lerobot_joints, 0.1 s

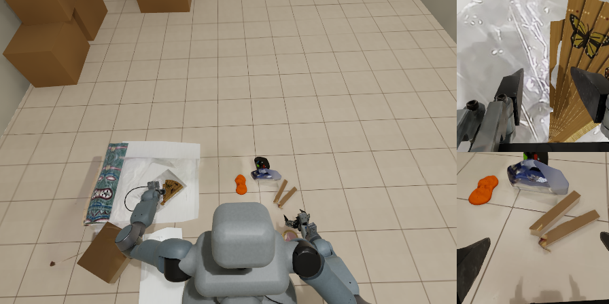R joints -122 49 42 114 33 -1 -7, 296 -325 222, 79 23 -57, 28 -96 -1, 101. L joints 39 -41 19 -52 -72 24 -5, 528 521 43, 48 9 -87, 18 -98 -1, 45. Camera -99 22 1609, 51 1 -86, -3 -100 -3
{"right_j1.pos": -121.8, "right_j2.pos": 49.3, "right_j3.pos": 42.2, "right_j4.pos": 114.5, "right_j5.pos": 32.5, "right_j6.pos": -0.8, "right_j7.pos": -6.9, "right_grip.pos": 100, "left_j1.pos": 38.9, "left_j2.pos": -40.6, "left_j3.pos": 19.0, "left_j4.pos": -52.2, "left_j5.pos": -72.4, "left_j6.pos": 24.4, "left_j7.pos": -4.9, "left_grip.pos": 44}

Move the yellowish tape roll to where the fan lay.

{"right_j1.pos": -121.8, "right_j2.pos": 49.3, "right_j3.pos": 42.2, "right_j4.pos": 114.5, "right_j5.pos": 32.5, "right_j6.pos": -0.8, "right_j7.pos": -6.9, "right_grip.pos": 100, "left_j1.pos": 40.8, "left_j2.pos": -37.0, "left_j3.pos": 17.0, "left_j4.pos": -61.4, "left_j5.pos": -75.6, "left_j6.pos": 26.9, "left_j7.pos": -9.8, "left_grip.pos": 50}
